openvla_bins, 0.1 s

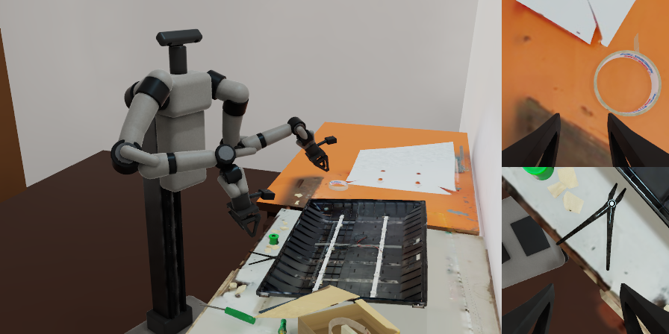R -8 198 1586, 21 88 43, 46 30 -83, 56. L 323 3 2199, 56 72 41, 23 34 -91, 39. Base. Camera 839, 0 -94 -34

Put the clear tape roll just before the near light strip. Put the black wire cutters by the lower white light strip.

128 128 128 128 128 128 158 128 128 128 128 128 128 111 130 128 128
